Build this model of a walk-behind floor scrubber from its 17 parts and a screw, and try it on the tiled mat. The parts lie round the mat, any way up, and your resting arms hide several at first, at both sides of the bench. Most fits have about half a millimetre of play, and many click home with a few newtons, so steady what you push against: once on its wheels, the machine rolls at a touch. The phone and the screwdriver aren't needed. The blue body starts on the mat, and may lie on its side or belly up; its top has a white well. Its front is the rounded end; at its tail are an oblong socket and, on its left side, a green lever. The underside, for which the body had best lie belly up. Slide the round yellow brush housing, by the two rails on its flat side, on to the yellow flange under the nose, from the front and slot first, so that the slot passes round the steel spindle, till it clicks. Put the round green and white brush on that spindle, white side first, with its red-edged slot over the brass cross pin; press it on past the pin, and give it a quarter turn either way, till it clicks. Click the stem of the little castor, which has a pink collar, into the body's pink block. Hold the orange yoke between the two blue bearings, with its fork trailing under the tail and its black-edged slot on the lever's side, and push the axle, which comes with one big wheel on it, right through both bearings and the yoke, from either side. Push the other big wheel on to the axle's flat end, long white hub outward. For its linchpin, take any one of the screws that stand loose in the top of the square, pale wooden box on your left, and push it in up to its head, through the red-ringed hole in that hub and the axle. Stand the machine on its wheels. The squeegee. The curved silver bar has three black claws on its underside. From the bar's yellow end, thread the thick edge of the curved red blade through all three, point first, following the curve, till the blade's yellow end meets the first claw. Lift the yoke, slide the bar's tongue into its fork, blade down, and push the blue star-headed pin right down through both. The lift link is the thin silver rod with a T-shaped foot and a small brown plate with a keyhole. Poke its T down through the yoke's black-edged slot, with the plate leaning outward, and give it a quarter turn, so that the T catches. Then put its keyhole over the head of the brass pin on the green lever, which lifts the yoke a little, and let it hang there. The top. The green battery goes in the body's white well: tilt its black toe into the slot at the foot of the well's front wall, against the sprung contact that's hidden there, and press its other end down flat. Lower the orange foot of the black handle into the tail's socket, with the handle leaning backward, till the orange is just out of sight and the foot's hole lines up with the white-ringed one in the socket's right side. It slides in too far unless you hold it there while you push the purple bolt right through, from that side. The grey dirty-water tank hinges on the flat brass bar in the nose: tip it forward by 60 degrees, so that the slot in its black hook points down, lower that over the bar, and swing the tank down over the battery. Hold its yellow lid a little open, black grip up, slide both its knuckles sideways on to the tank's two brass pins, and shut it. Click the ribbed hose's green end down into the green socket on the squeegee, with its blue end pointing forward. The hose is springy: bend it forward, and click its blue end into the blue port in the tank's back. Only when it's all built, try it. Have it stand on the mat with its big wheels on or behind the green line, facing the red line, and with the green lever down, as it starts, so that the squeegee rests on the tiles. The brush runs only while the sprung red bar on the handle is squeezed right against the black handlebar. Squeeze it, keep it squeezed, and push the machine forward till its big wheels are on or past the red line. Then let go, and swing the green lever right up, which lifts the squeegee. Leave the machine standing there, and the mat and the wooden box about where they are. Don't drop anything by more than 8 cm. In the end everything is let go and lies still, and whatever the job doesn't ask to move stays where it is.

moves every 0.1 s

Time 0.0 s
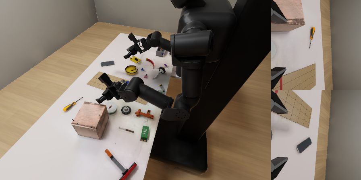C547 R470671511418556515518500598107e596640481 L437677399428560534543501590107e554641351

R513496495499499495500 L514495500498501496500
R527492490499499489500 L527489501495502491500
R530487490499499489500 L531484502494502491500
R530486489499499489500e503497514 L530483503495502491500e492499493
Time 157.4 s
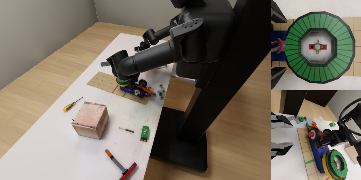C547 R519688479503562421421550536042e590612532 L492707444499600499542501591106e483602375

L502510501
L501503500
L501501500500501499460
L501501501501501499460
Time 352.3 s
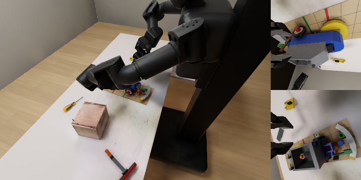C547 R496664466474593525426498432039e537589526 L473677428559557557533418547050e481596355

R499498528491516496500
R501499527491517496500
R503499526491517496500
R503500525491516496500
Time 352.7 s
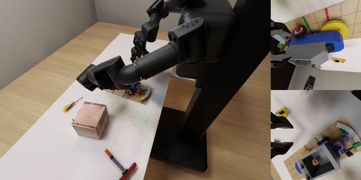C547 R496663476485597517412495452039e547588534 L473677428559557557533418547050e481596355

R503500525491517496500
R501500525492517497500
R501500526492517498500
R502500526493518499500
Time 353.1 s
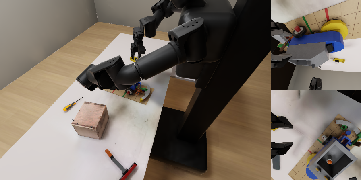C547 R497663486492599508403494476039e557588539 L473677428559557557533418547050e481596355

R501500526494519500500
R501501524494519500500
R502500524494519501500
R502500524494518501500
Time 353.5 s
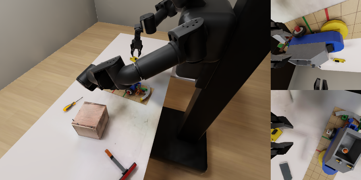C547 R497663496492600501400492504039e565588542 L473677428559557557533418547050e481596355

R502500524495518500500
R501500524495519501500
R501501524495518501500
R502501525496518500500
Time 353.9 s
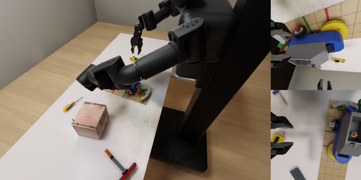C547 R497663505491599495405493531039e571588543 L473677428559557557533418547050e481596355

R502500525496519501500
R502500525497519501500
R502500525498519501500
R502500524498519501500
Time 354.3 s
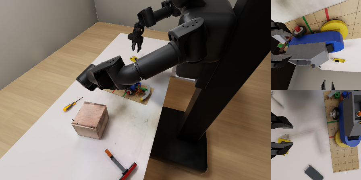C547 R498663515487599494417493556039e576589544 L473677428559557557533418547050e481596355

R502500525498520501500
R502500525498520501500
R502500524498519501500
R502501523498519501500
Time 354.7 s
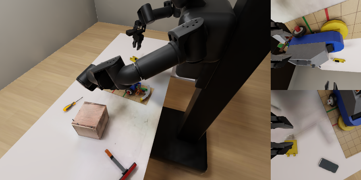C547 R498663525484599496437493577039e579591543 L473677428559557557533418547050e481596355

R502501523498519501500
R503501523498519501500
R503501523499519500500
R503501522499519499500
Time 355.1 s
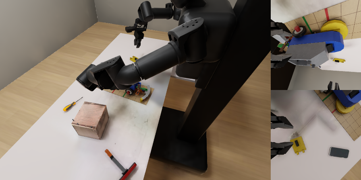C547 R500664534483599499461494592039e580595542 L473677428559557557533418547050e481596355

R503500521498519499500
R501497526500519500500
R502496530501520500500
R503498528499520499500
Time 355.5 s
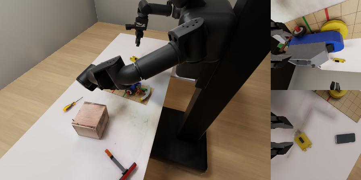C547 R501664543484599502487496599039e578593542 L473677428559557557533418547050e481596355

R503498528499520499500
R503499526500519499500
R503500524499519499500
R504500523498519498500
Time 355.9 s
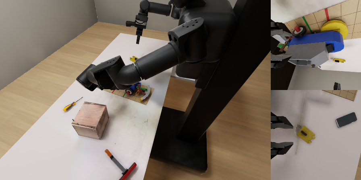C547 R502663554488599506515496599039e576593542 L473677428559557557533418547050e481596355

R505500524497519497500e494492502
R504500523497519497500e493488504
R506499527499519496500
R506499526498519496500
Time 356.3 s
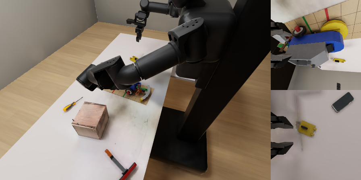C547 R505663563494600505542498591039e573590543 L473677428559557557533418547050e481596355

R505500523497519497500
R505500523497519497500e491491501
R505501523497519497500e488490501
R506510522499516497500
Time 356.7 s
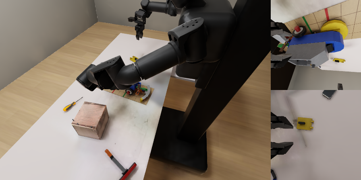C547 R507664573499600501564500577039e568588543 L473677428559557557533418547050e481596355

R504521516499513498500
R502530507499507498500
R500533503
R499533499
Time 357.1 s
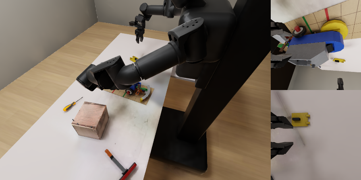C547 R507677576501600500571499571039e562591540 L473677428559557557533418547050e481596355

R500533499
R501534500
R501534500
R498531493
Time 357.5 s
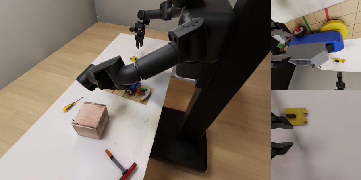C547 R507691575501600500571499571039e557595536 L473677428559557557533418547050e481596355

R496528487
R493518477
R492507470
R490502470
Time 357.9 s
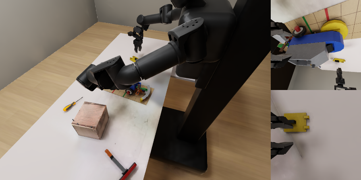C547 R503696565501600501571499570039e558600534 L473677428559557557533418547050e481596355

R493502476
R494501481
R497500490
R498500492
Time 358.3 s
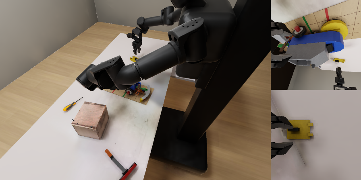C547 R501697558501600500571499571039e562603534 L473677428559557557533418547050e481596355

R497499491
R497500490
R498500492
R498500493
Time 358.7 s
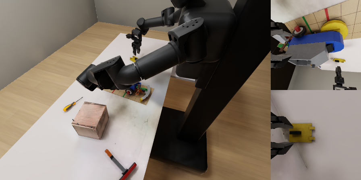C547 R500697555501600500571499571039e563604534 L473677428559557557533418547050e481596355

R498500494
R498500493
R497500493
R498500496
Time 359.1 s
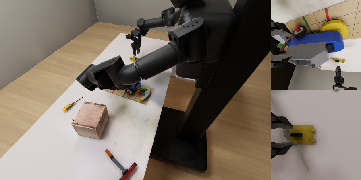C547 R499697552501600500571499571039e564605533 L473677428559557557533418547050e481596355

R499499498
hold
hold
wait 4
R501515500
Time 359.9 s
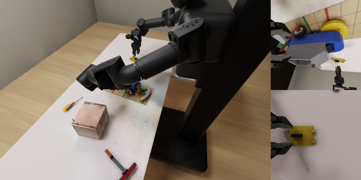C547 R499698552501600500571499571039e563605533 L473677428559557557533418547050e481596355

R501529500
R502530498
R501523499
R500519500
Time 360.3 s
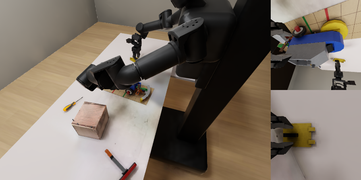C547 R499708552501600500571499571039e559607530 L473677428559557557533418547050e481596355

R500517499
R499509499
R500503500
R499500500500500500461
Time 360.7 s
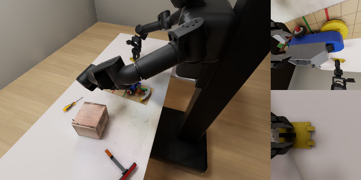C547 R499712552501600500571499570032e556608528 L473677428559557557533418547050e481596355

R500500500500500500461
R499500499500500500474
R499501499500500500489
R500501499500500500489
R500501499500500500489
R500494499
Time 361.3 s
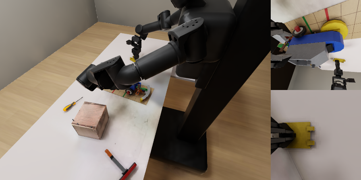C547 R499711552501600500571499570012e557608528 L473677428559557557533418547050e481596355

R500488499
R500475501
R500465500
R499478501
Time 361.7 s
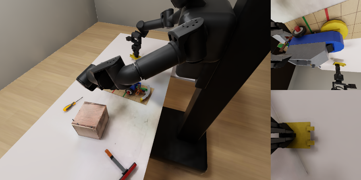C547 R499701552501600500572499570012e562606532 L473677428559557557533418547050e481596355

R500495500
hold
hold
hold
hold
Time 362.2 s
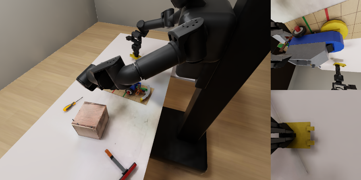C547 R499700552501600500571499570012e563606532 L473677428559557557533418547050e481596355

R497496501507496500490 L504500498496494496540
R495492501515492499490 L508500497492488492540
R494492498517491499490 L510501494491486490530
R494493498516491499490 L510501495492486490512
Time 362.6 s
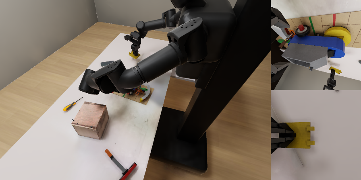C547 R497697553501598521564483575012e567607533 L476677427555557561515422560090e483598351

R495493498516491499490 L510501494492486490500
R494492498517491499490 L510501494491487491500
R494492498517491499490 L511503494490487490500
R494492497516491499490 L512503494491487490500
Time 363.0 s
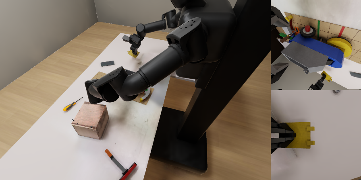C547 R495693554499589546554462575012e568609532 L479677426550558564491430571092e486599341

R493493496516491499490 L513503493491487490500
R493493496516491499490 L513502494491487490500
R493493496516491498490 L514502494491488490500
R493493496516491498490 L514501494491488490500
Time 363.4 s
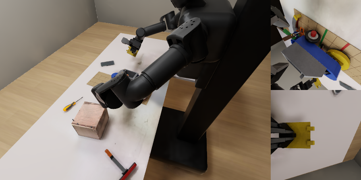C547 R493690555494575566544442569012e568610531 L483677424546560566467443575092e491599331

R491491494516491500490 L513501495491487490500
R490489494516491501490 L513501495491487490500
R490487491516491501490 L513499497492486490500
R489486489516491502490 L512498498492484490500
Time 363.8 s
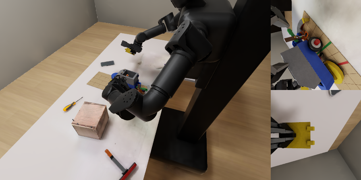C547 R489684553484556582536426557012e567613529 L487678422541564564446460574092e503607322

R488485488515490503490e501511491 L511498497493484490500
R488484488515490503490e502511491 L512498497492486490500
R490486487515492503490 L512499497492486490500
R489485487516491503490 L512498498492486490500
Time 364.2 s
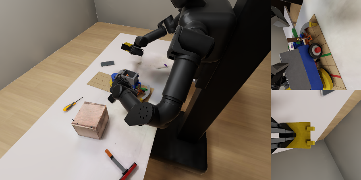C547 R484676550470533589533416542012e567616526 L491678420536567564427478564092e517615317

R489485487516491503490 L512499496492487490500e527514497
R489484488516491503490 L512498497492487490500
R491487487515491503490 L511503497492486490500
R490485488516491503490 L512506497492487491500
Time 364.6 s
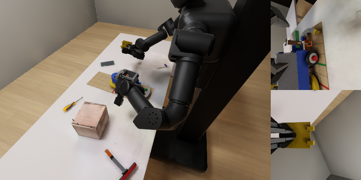C547 R479668546457508590533409524012e568620522 L495679419533571562413497550092e525619317

R490486488515491502490 L510519498495492494500e522518510
R491486489515491502490 L505529500498496497500e523522516
R491485488516491503490e503509491 L503536500499497497500
R491485486516492504490e504510489 L501535500
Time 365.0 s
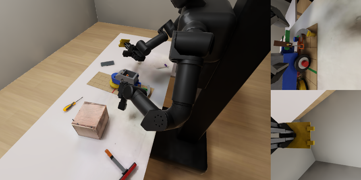C547 R475660541445484582536407506012e568622520 L497690419533571562410503544092e531626323

R495489482515492504490 L495532504e511518523
R495487480516491504490 L488528509e509521530
R494487478515490505490 L480516515
R493486477515490505490e504509490 L473505518
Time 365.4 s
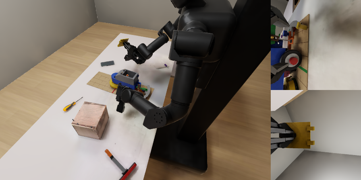C547 R472654533437462568543410490012e568623518 L491700423533571562410504544092e532632333

R494486477515491505490e505509489 L470499521
R498490479514492505490 L471500521e486509533
R496488479515491505490 L482500513e495508523
R494486477516490505490 L493498506
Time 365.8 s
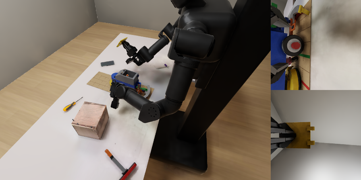C547 R471648524433444548552418477012e569625516 L483700429533571562410503544092e527635342

R494485477516490505490e501505494
R494485478516491505490e502506492
R497489480514492505490
R495487479515491505490
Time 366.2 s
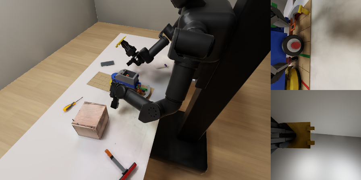C547 R469641514433430523562429467012e568626515 L482699429533571562410503544092e527635342

R495486477516491505490
R496487478516491506490e498502496
R498490478516490506490e500504494
R502496480514492505490
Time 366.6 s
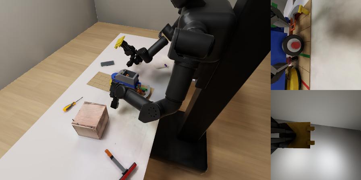C547 R468636504438422496573444461012e566626514 L482699429533571562410503544092e527635342

R503496478515491505490
R503496476515490506490
R503496476515491506490e496502495
R503497477515491506490
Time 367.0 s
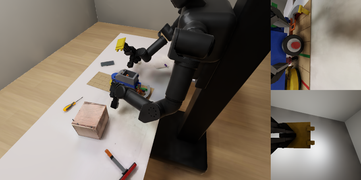C547 R470634494448420469583460462012e564626513 L482699429533571562410503544092e527635342

R504497478514491506490 Le504502503
R504497479514492506490 Le504502503
R504497478514491506490
R504497479514491506490 L502501499
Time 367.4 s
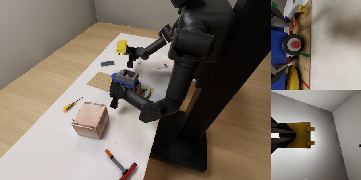C547 R472633483462426444592477468012e563627511 L482699429533572562410503544092e528635343

R503496481514492507490 L502501499
R504496479514492507490
R504496479514491507490
R504496477514490507490
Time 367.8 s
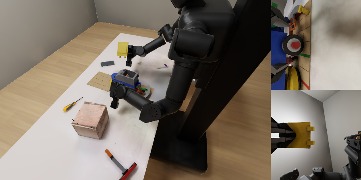C547 R474632474476438426597491476012e561625512 L482699429533571562410503544092e528636343

R505498480515490508490
R506501481515489508490
R507503484516489508490
R507505485515489508490
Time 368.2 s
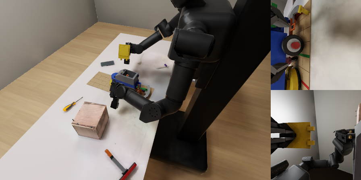C547 R477632466492455411599505488012e555618518 L482700429533572562410503544092e528636343

R507507486515489508490
R507508487515489508490
R507508489516489507490
R507508488516489507490
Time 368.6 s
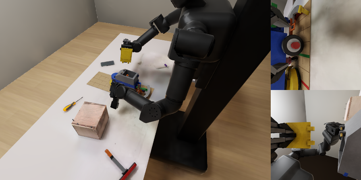C547 R481635461509476403599516506012e548611521 L482700429533572562410503544092e528636343

R507507489516490508490
R506506487515491508490
R506505487515491507490
R506505489515491507490
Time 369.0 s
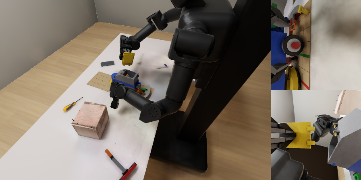C547 R484639455524501403594523523012e543605522 L482700429533572562410503544092e528636343

R503502494509494504490e489484503
R503501494507496503490e490484502
R505505492509495504490
R504503494508494504490
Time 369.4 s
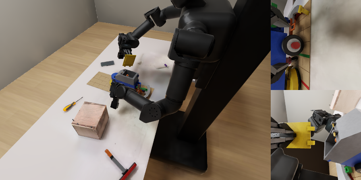C547 R486640453530514406591525533012e540599523 L482700429533572562410503544092e528636343

R502502496506496503490
R503502494507496504490
R504503494509494504490
R503502495509494505490e489482500
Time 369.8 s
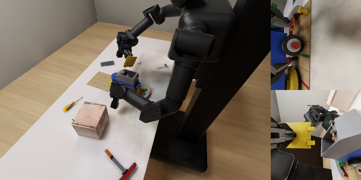C547 R487642451535526410587526542012e538595524 L482700429533572562410503544092e528636343

R501502495506496504490e490484499
R501501498503498501490
hold
hold
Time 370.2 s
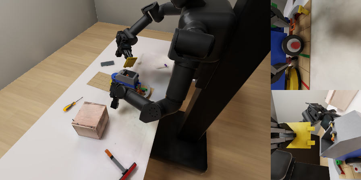C547 R487642450537530412585526545012e535591524 L482700429533572562410503544092e528636343

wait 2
R501503499507496504490
R502506498513492507490
R500503498514491509490
R501504498514490509490
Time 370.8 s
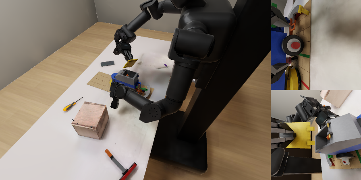C547 R488645450542549423578525558012e533585524 L482700429533571562410503544092e528636343

R501504499515490509490
R501504499515491509490
R500504500514491509490
R501504499514491509490
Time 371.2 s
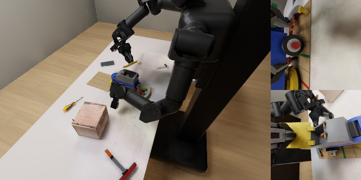C547 R489648450543569442566519572012e529577522 L482700429533571562410503544092e528636343

R501504499514491508490e489475492
R501504499514490508490e488475490
R501505501516490509490
R501504499515490509490
